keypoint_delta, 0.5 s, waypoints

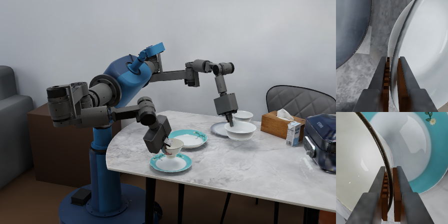R -15 700 1441, 25 87 43, -45 49 -75, 4. L 321 708 1752, 23 88 -41, 44 -47 -77, 6. Base. Head 0 67. Camera 796, 0 34 94, 100 0 0

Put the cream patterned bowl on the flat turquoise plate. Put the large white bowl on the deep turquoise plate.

R500500500498502496502498503 L421487508440504491461498488 E500499
